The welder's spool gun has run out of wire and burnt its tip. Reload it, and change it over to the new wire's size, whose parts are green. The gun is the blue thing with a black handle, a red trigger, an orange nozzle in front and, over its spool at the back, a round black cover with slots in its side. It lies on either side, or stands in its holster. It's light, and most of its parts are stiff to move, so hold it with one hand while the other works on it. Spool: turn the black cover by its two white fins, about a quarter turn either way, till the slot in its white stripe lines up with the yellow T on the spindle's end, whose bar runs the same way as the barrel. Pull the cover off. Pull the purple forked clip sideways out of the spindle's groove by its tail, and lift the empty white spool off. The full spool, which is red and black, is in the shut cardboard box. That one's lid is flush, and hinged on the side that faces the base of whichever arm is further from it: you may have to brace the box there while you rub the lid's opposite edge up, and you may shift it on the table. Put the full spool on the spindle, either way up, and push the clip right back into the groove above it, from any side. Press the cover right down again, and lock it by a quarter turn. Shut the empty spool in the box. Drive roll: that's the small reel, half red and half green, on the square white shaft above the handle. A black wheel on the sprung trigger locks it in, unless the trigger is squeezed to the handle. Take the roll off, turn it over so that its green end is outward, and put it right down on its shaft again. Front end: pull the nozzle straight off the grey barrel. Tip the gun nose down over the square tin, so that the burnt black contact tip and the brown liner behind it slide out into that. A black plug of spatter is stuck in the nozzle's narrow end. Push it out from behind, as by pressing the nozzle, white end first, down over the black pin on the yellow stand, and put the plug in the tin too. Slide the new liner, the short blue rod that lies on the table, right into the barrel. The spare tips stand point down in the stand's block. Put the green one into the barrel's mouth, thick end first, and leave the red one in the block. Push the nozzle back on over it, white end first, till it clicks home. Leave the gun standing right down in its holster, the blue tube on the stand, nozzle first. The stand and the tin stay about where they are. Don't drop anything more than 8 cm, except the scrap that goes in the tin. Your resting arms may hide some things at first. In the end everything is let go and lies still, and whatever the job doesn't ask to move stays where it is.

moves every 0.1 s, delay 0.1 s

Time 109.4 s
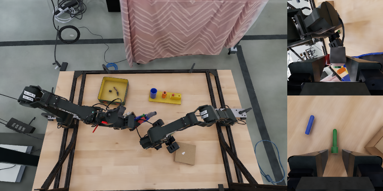C564 R537752304538590523551501414025 L491716309584554503447583516040

hold
R500487501498500503500
R501476503497501506500
R506475514492506521500
R510479522486509535500
R510491527484510542500
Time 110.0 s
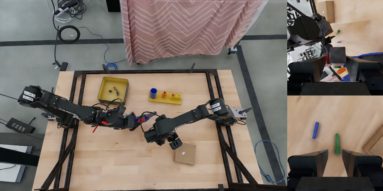C564 R538743308520597514546503411025 L491716309584554503447583516040

R509497526484510542500
R511508525485509539500
R509514523485508538500
R507515517489506528500
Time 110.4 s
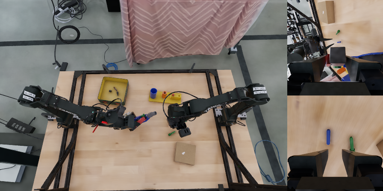C564 R542744318465593492531503405025 L491716309584554503447583516040

R505513512493504519500
R502507505497502509500
R501502501499501503500
hold
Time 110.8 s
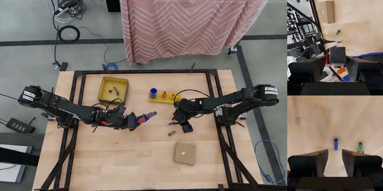C564 R543748322444582486525501403025 L491716309584554503447583516040

hold
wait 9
R499505500
R499511501
R500513501
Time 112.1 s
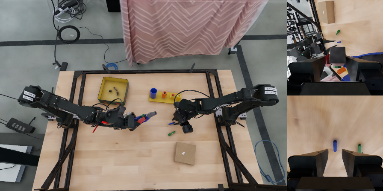C564 R543749322444582486525500403025 L491716309584554503447583516040

R500512500
R500507500500500500474
R501503499499500500474
R500500500499500500486
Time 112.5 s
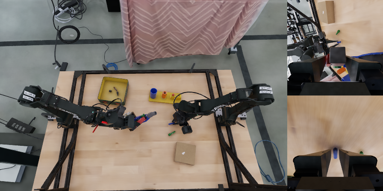C564 R543753322444582486525500403011 L491716309584554503447583516040

R500500500500500500493
R500500500500500500493
R500500500500500500493
R500490499499500499493
R500479500498501498493
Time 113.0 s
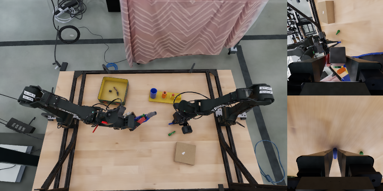C564 R543752322444582486525500403007 L491716309584554503447583516040

R494459500487506495493
R490446499476512491493
R486440498469516488493
R486443498466517486493
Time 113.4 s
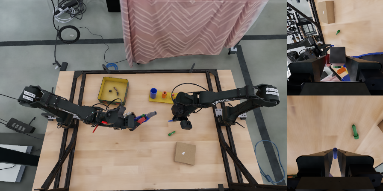C564 R541736322450583474513477404007 L491716309584554503447583516040

R486449499465517485493
R486454499465517485493
R485459498465517485493
R485462498465517485493
